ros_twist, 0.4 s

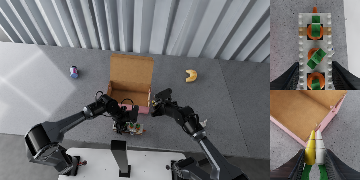R 271 -156 141, 55 35 -76, 52 -85 -1, 29. L 179 -4 86, -4 -36 -93, -99 11 0, 46. Camera -100 -31 834, 56 -1 -83, 3 -100 3

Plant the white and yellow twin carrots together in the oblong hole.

right_twist: {linear: {x: 0.000, y: 0.000, z: 0.000}, angular: {x: 0.01, y: 0.00, z: 0.00}}
right_gripper: {position: 0.023}
left_twist: {linear: {x: 0.032, y: 0.214, z: 0.001}, angular: {x: -0.02, y: -0.02, z: 0.09}}
left_gripper: {position: 0.000}
